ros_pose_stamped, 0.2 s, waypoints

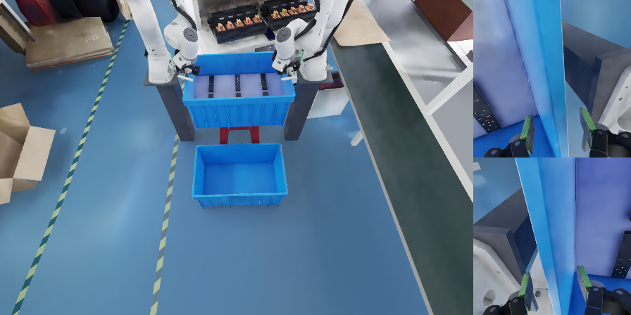R -106 -316 749, 31 -27 -91, -3 95 -30, 61. L -97 304 745, 29 28 -91, -3 96 28, 61. Camera -1196 -25 1660, 49 2 -87, 0 -100 -2
right_pose: {position: {x: -0.1062, y: -0.3161, z: 0.7487}, orientation: {x: -0.039, y: 0.976, z: -0.145, w: 0.155}}
right_gripper: {position: 0.0613}
left_pose: {position: {x: -0.0968, y: 0.3041, z: 0.7455}, orientation: {x: 0.006, y: 0.978, z: 0.144, w: 0.149}}
left_gripper: {position: 0.0614}

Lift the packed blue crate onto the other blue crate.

right_pose: {position: {x: -0.1089, y: -0.3157, z: 0.7343}, orientation: {x: -0.039, y: 0.977, z: -0.146, w: 0.151}}
right_gripper: {position: 0.0574}
left_pose: {position: {x: -0.0984, y: 0.3032, z: 0.7351}, orientation: {x: 0.005, y: 0.979, z: 0.146, w: 0.144}}
left_gripper: {position: 0.0575}
